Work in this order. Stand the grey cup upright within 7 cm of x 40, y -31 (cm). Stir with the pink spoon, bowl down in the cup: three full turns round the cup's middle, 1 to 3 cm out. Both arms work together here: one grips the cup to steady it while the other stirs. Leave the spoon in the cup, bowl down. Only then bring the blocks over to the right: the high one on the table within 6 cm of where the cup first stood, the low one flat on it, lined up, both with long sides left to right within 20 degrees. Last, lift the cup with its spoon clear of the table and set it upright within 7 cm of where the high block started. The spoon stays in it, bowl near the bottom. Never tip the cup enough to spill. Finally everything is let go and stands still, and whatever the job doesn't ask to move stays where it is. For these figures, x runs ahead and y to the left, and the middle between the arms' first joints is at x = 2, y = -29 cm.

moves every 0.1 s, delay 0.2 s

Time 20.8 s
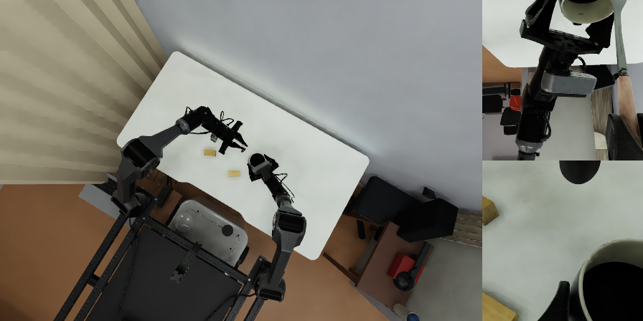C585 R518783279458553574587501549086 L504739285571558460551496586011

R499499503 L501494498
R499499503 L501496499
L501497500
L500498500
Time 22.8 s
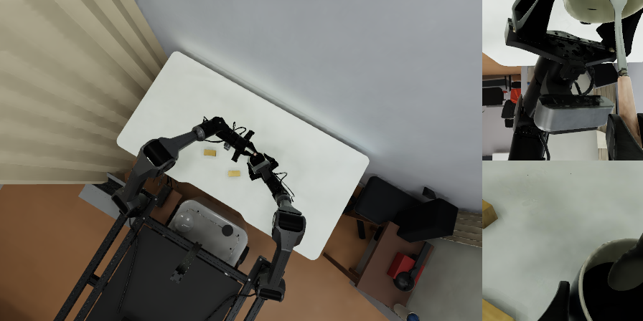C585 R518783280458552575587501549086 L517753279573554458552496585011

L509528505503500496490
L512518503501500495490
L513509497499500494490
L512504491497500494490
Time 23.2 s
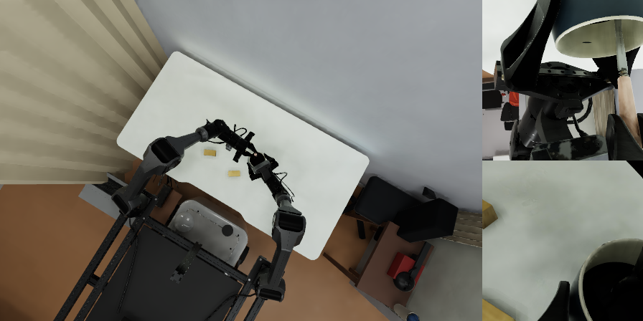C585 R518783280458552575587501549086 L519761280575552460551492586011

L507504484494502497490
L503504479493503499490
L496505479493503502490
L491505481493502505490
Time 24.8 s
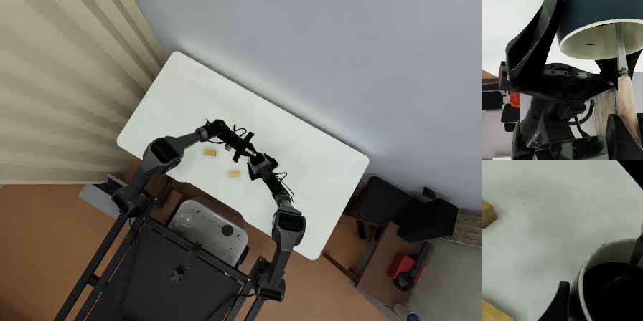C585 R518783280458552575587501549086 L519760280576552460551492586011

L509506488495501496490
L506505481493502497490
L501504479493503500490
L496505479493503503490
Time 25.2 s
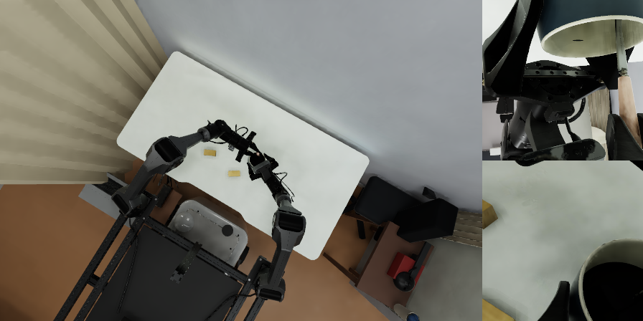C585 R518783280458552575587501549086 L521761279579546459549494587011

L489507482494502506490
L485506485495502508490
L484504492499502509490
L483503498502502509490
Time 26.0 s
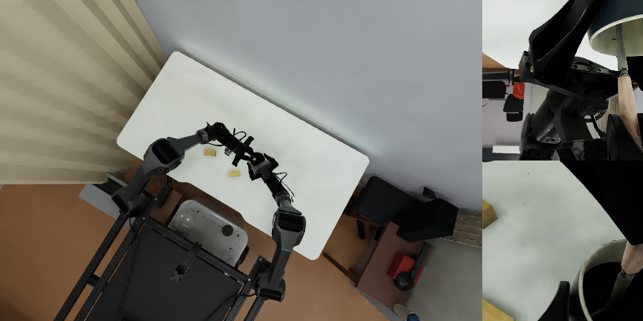C585 R518783280458552575587501549086 L516761275572553456552500585011

L507504514507499497490
L511504512506500495490
L514505506503500494490
L514507500501500493490
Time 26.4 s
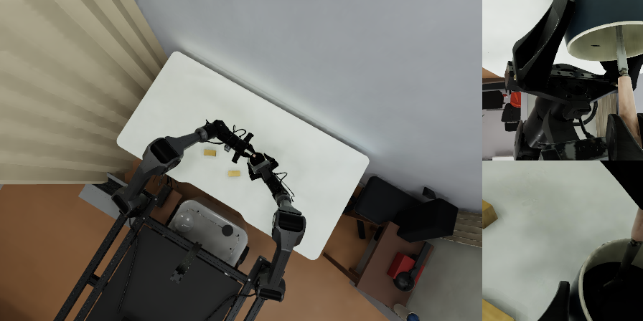C585 R518783280458552575587501549086 L517760279574554459552494585011

L511507493497500495490
L509506487495501496490
L504504481493502498490
L500504479493503500490
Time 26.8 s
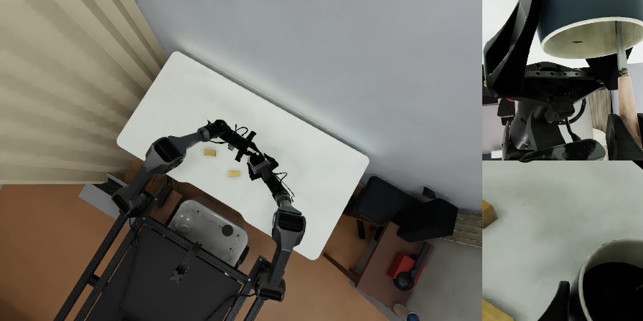C585 R518783280458552575587501549086 L521761280578548460549492587011

L494505480493503504490
L488506482494502506490
L485506488497502508490
L483504493500502509490
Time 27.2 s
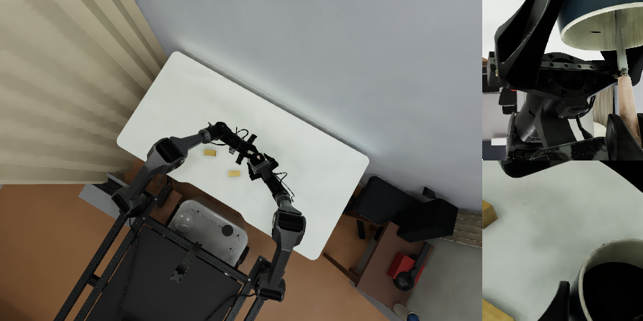C585 R518783280458552575587501549086 L520762275577546456550500587011

L485503501503502508490
L486504507505501507490
L491506513507500505490
L495506516508499503490
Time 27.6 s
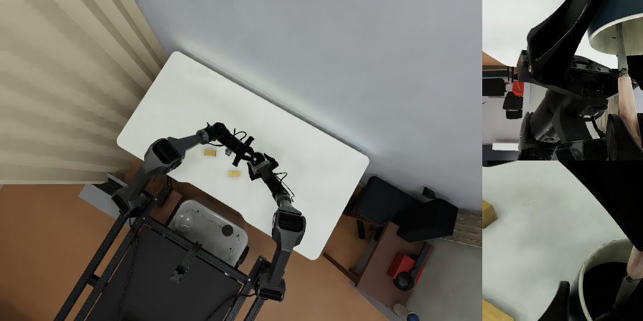C585 R518783280458552575587501549086 L516761275572552455552501585011

L502506516508499500490
L508503515508499497490
L512503509506500494490
L514506504503500493490
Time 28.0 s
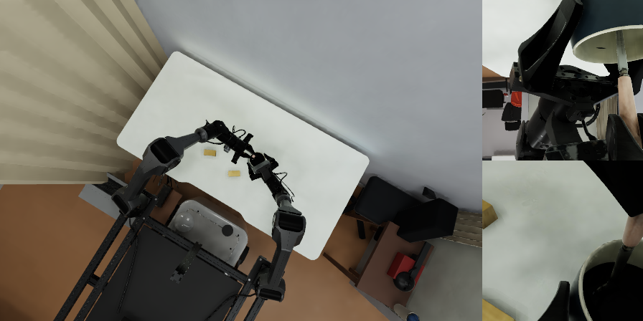C585 R518783280458552575587501549086 L517760279573554459552496586011

L513508498499500494490
L512507492496500495490
L511505493493499502490
L511504495491498509490
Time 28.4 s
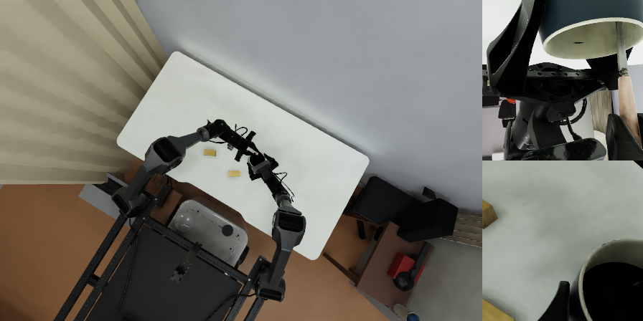C585 R518783280458552575587501549086 L521761280578549460549492587011

L511505499490496514490
L509507501490495517490
L507510501490495518490
L506512501490495518490
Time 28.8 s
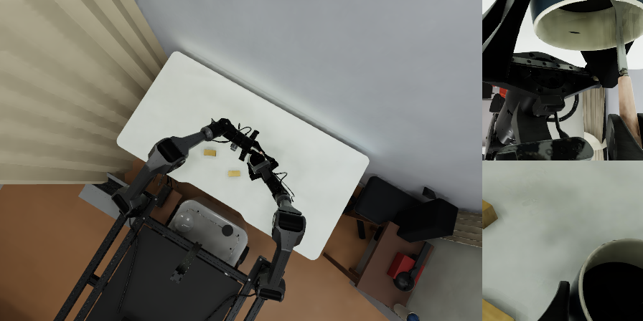C585 R518783280458552575587501549086 L525761282574554460544507590011

L505513501490496517490
L505513500491496515490
L503513499492497513490
L503513499493497513490
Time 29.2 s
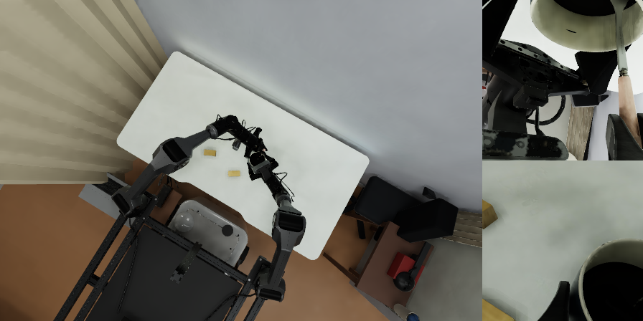C585 R518783280458552575587501549086 L527762284568560458537521591011

L503512499493497513490
L502512499494497512490
L501511497496498508490
L500510496498500505490
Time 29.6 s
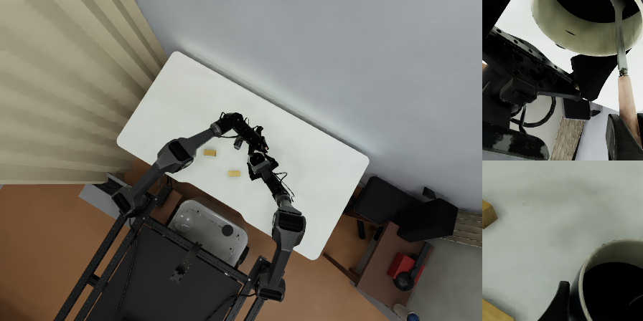C585 R518783280458552575587501549086 L529764286562565456529532590011

L500509496499501503490
L500508495
L499507496
L499507496
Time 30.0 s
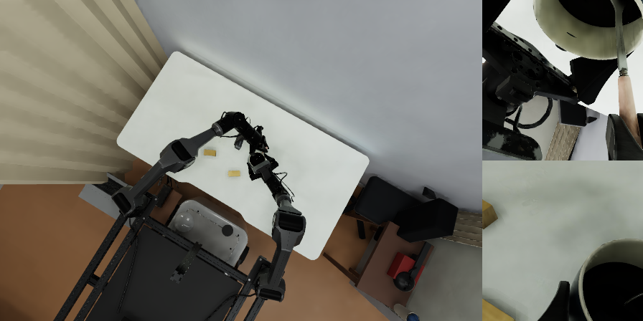C585 R518783280458552575587501549086 L529764286561566456528534590011

L500506496
L500505497
L500502499
hold
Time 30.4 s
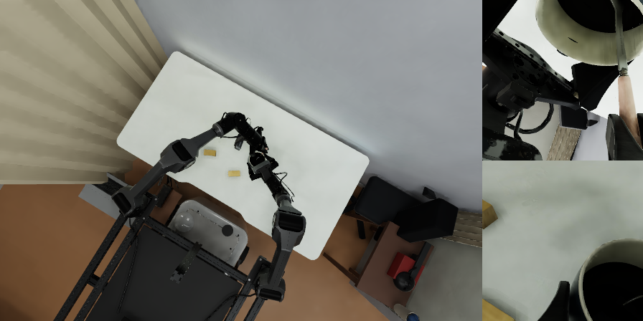C585 R518783280458552575587501549086 L528766285559567455528535589011

hold
hold
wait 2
L500500500500500500540
L500500500500500500540
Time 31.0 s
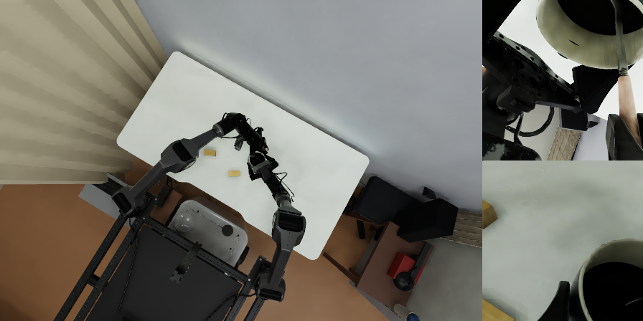C585 R518783280458552575587501549086 L528766285560567455528535589016

L500500500500500500539
L500500500500500500518
L500500500500500500505
hold
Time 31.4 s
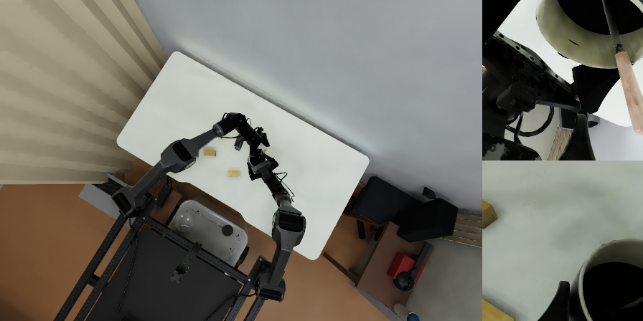C585 R518783280458552575587501549086 L528766285560567455528535589059

hold
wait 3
R500500499500500500515 L491491506
R500500500500500500515 L483482512
R504495491500500500510 L475477521504501500500
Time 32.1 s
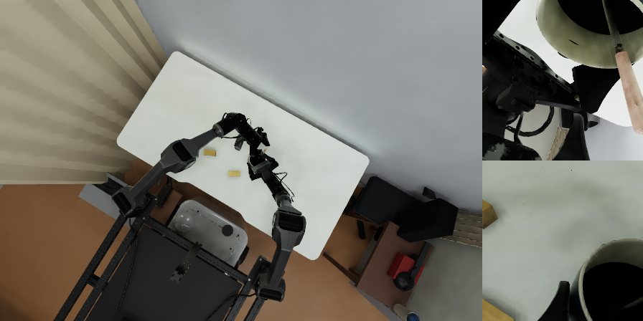C585 R518782280458551575587501549094 L528765285559567455528536589059

R510492482 L471475529508502499500
R511491477498499499500 L471479529510502498500
R514485472496500498500 L475487525512503498500
R515480469496501498500 L479494522514504498500
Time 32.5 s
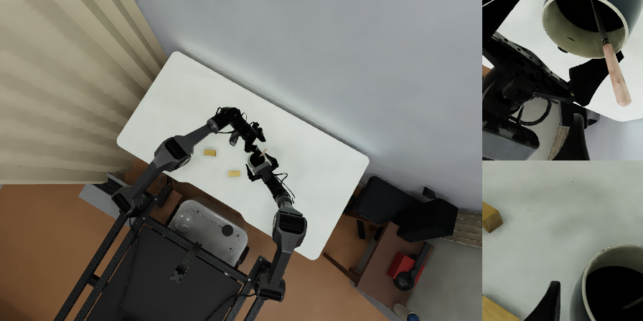C585 R519779277457550575587500550099 L521758291559569458529531591059

R515476466495502497500 L482498522516504498500
R500477477492503495500 L483498523518505498500
R485478488489503494500 L483498525518505498500
R478483495487504493500 L484497524517505498500
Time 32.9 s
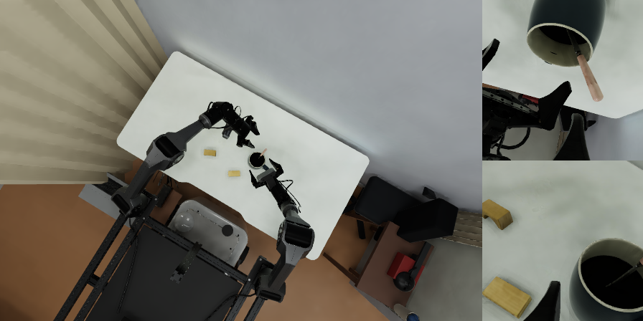C585 R522768270458551575587498549099 L514757297558573464535517592059

R472496499485506494483 L484497524517504499500
R469507501484507495483 L484497523517505499500
R467513504484507495492 L484498523517505499500
R479510504488506496500 L488498518513504499500
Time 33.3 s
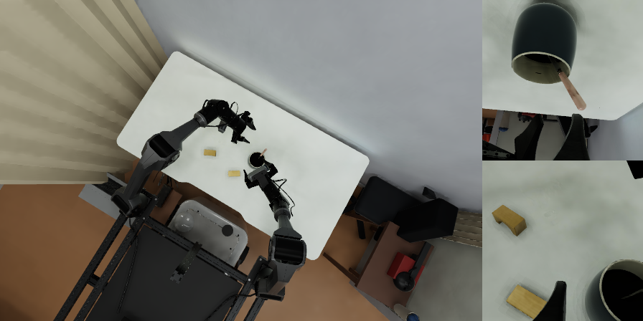C585 R511763271463562569587498549083 L510756302556578473542502591059

R480511505489507496500 L488498519512503499500
R477514506489509496500 L487498520513504499500
R472517508487510495500 L485497522515505500500
R478518503489508496500 L488497518513504500500
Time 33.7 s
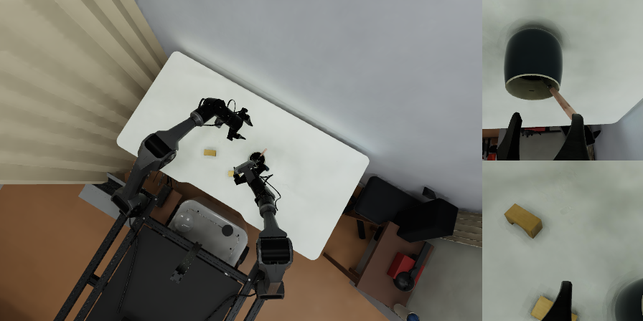C585 R500765274468570564589499546083 L506755306556580479546491588059

R480519502489510496500 L487497519513504500500
R477520503489511496500 L486497520514505500500
R472521506488513496500 L485497521515506500500
R480518502490510497500 L488497518513504500500
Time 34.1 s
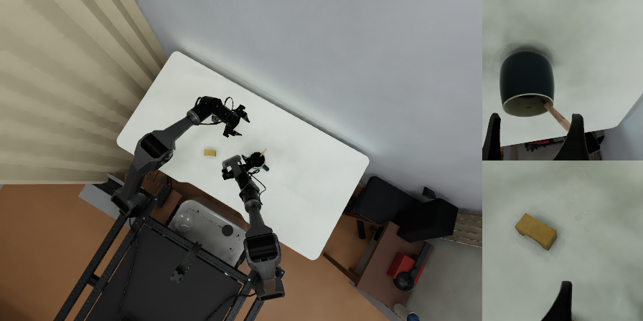C585 R490768278475576560592499540083 L503755311554583486552480583059

R480519501491511497500 L487497518513505500500
R478520503491513497500 L486497520514506501500
R473521506490516497500 L485497521515507501500
R481517502492512497500 L488497518512504501500
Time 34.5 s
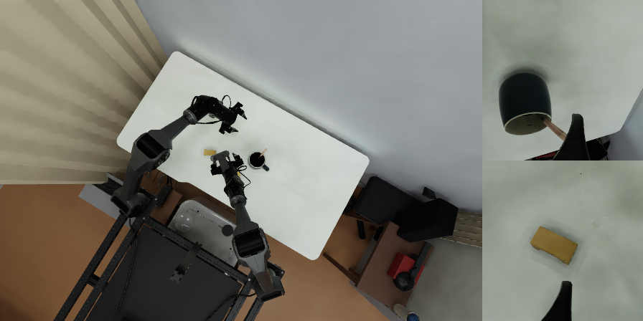C585 R479771281481580557595501530083 L499754315553584492557471577059

R481517501493512497500 L487496520514505501500
R480518502493514498500 L485496521515506502500
R482518503493515498500 L485496521515507502500
R484518501493515498500 L485496520514506502500
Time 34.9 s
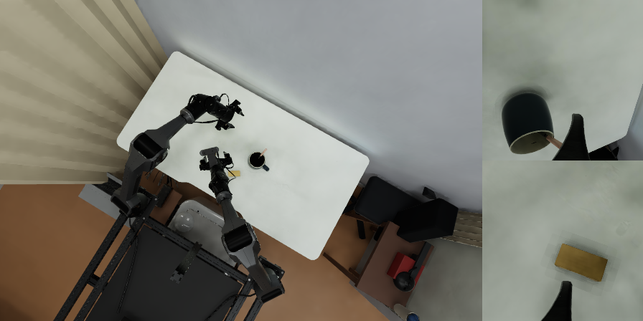C585 R468775284487582555598502520083 L496754319551586499562463569059

R488518500493514499500 L487496518512505501500
R493517499494513499500 L489496516511505501500
R501514497495510498500 L492497513508503501500
R506516496495510498500 L493497511508503501500
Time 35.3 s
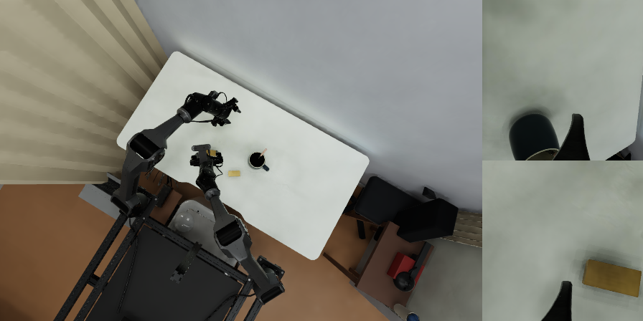C585 R459778286492584554600503509083 L492753323550586505567457560059

R508517496494510497500 L493497511507502501500
R508517496494510497500 L493496511507502500500
R508517495494510497500 L493496511507502500500
R509516495494510498500 L494497510506501500500
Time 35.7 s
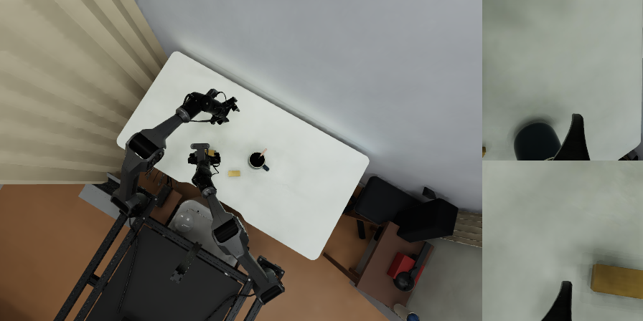C585 R459781287497585552600503501083 L491753325549587508570456556059

R509516495495510498500 L496497508505501500500
R509516495495509498500 L496497507504500500500
R508513494495507498500 L496497507503500500500
R508510494496505497500 L497497506503500500500
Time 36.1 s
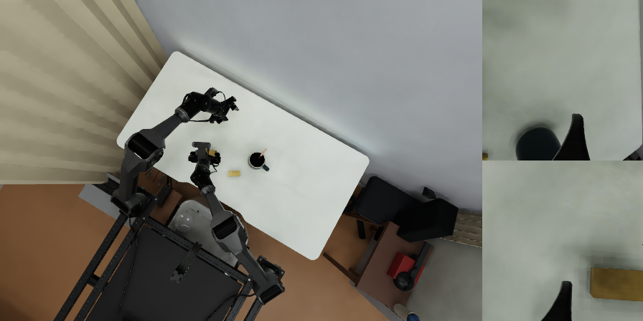C585 R459784288500586551600504493083 L490753326549587509570455555059

R508508493496504497500 L497498505
R508507493496503497500 L498498504
R509507493497503497500 L499499502
R508507493497503497500
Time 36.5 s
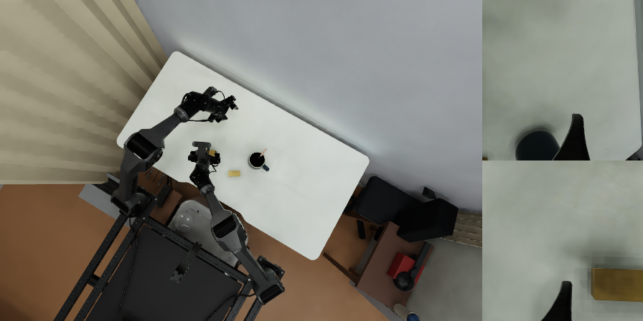C585 R459784288501587550600504491083 L489752327549586511570453554059

R507506495497502498500
R506506496498501498500
R504504497
R501502498
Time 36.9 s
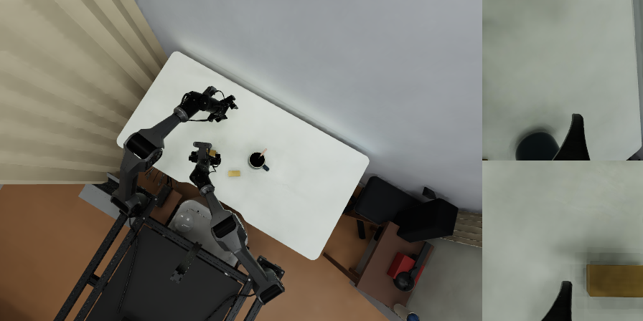C585 R460785286503588548599502489083 L489752327549586511570453553059

R501501499
hold
hold
hold
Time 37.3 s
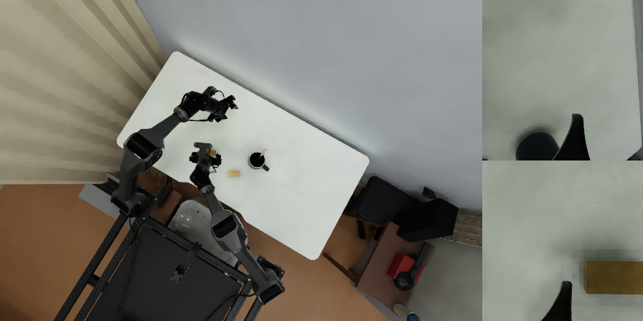C585 R461787286504588547599501489083 L489752327549586511570453553059

R500506504
R500511506
R499512508
R499510508
R500506508
R500505507
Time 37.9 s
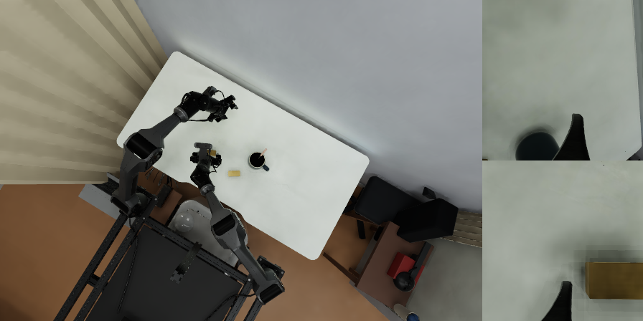C585 R461791287504588547599501490083 L489752327549586511570453553059

R501504507
R502504507
R502505507
R502504507
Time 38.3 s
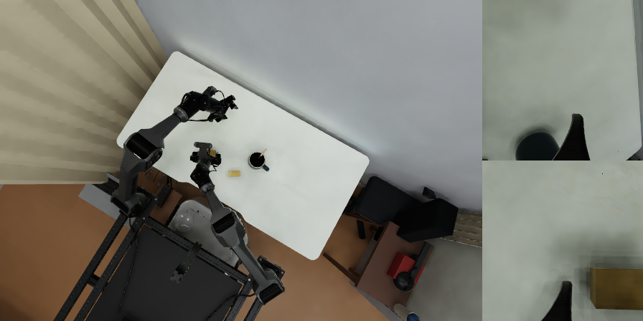C585 R460793288504588548600501490083 L489752327549586511570453553059

R502501505
R502499504
R502498504
R502498504
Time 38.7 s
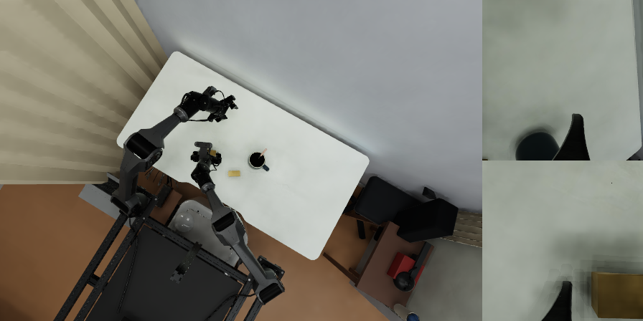C585 R460795288504588547600501490083 L489752327549586511570453553059

R502497504
R502498504
R501499502
hold
hold
